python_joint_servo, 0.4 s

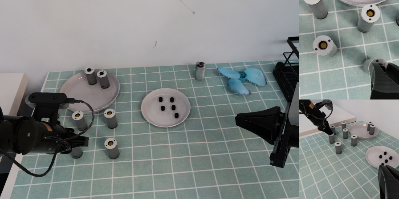R joints 4 82 -30 -79 -54 45, 297 -122 193, 49 81 -32, 85 -52 0, 0. L joints -7 90 -43 -1 16 -1, 350 250 68, 49 -7 -87, -12 -99 1, 11. Camera 18 36 566, 67 3 -74, -1 -100 -5
right.servo_j([0.069, 1.424, -0.529, -1.371, -0.947, 0.791])
right.gripper.move(0.000)
left.servo_j([-0.114, 1.567, -0.752, -0.013, 0.283, -0.025])
left.gripper.move(0.011)

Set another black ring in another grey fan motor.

left.gripper.move(0.044)
